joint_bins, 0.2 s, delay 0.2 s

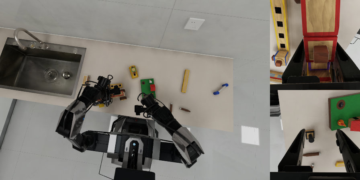R joints 45 122 -94 50 -1 -51, 287 -61 153, 18 16 -97, 98 8 20, 49. L joints -17 116 -77 41 -10 53, 329 212 116, 7 -21 -98, -94 -34 1, 31. Camera 239 20 950, 18 3 -98, 13 -99 -1

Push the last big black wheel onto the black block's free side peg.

128 128 128 128 128 128 123 128 129 131 124 128 128 0
